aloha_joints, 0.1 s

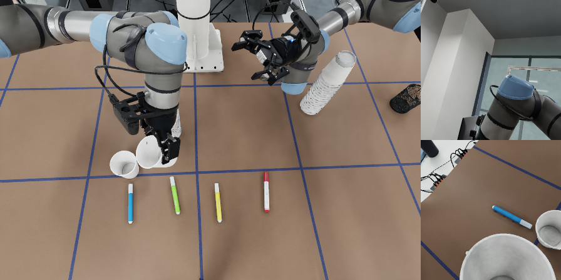R joints 40 -38 92 -106 92 114, 609 -119 240, 37 -20 -91, -80 -57 -20, 80. L joints -29 -114 -91 -208 -76 -29, 460 104 416, 48 -84 26, -88 -45 17, 87. Camera 840 -15 825, -41 7 -91, 6 100 5
[-0.511, -1.994, -1.593, -3.635, -1.331, -0.508, 0.99, 0.700, -0.662, 1.599, -1.855, 1.602, 1.998, 0.91]

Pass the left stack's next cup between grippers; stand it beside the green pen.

[-0.510, -1.994, -1.593, -3.636, -1.330, -0.508, 1.00, 0.582, -0.455, 1.169, -2.083, 1.473, 2.269, 0.91]
